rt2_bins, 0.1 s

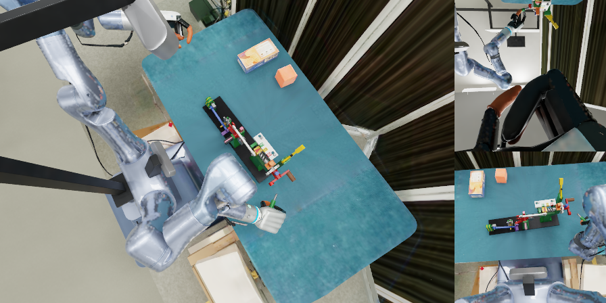R 348 -306 156, 63 47 -62, 55 -83 -8, 15, tips -34 96 110, -57 110 137, -43 77 79, -57 76 66, -73 78 56. L 332 305 402, 11 -99 -3, 99 11 1, 24, tips 13 95 118, 35 122 141, 30 83 80, 44 81 69, 59 84 56. Camera 197 -224 1051, 12 20 -97, 87 -50 0

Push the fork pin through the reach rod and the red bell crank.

0 134 140 142 134 129 124 255 128 128 128 128 128 128 128 128 128 128 128 128 128 128 128 128 128 128 128 128 128 185 128 128 128 128 128 128 128 128 128 128 128 128 128 128 128
